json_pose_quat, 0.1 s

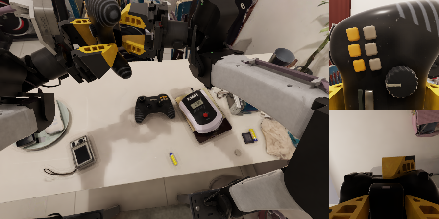R 370 12 343, 14 99 6, -18 8 -98, 35. L 346 47 344, 29 -93 23, -95 -27 12, 71. Camera 56 -7 578, 44 -14 -88, -15 -98 8
{"right": {"position": [0.370, 0.012, 0.343], "rotation": [0.726, -0.678, 0.114, 0.018], "gripper": 0.035}, "left": {"position": [0.346, 0.047, 0.344], "rotation": [0.500, 0.522, -0.336, 0.604], "gripper": 0.071}}

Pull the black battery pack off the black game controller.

{"right": {"position": [0.369, 0.012, 0.344], "rotation": [0.716, -0.690, 0.106, 0.016], "gripper": 0.028}, "left": {"position": [0.346, 0.046, 0.343], "rotation": [0.501, 0.523, -0.335, 0.603], "gripper": 0.030}}
